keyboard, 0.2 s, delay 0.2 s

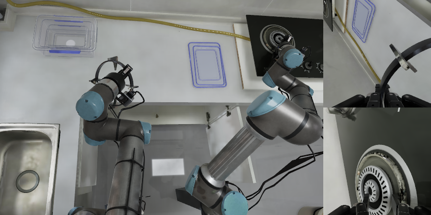R 786 994 717, 33 65 69, -28 76 -58, 42. L -28 840 425, 32 61 73, -58 73 -36, 8. Camera 1151, 13 94 31, 99 -13 0

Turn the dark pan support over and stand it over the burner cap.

R> d4 w7 L> d51 r14 s1 i3 e1 l6 x8
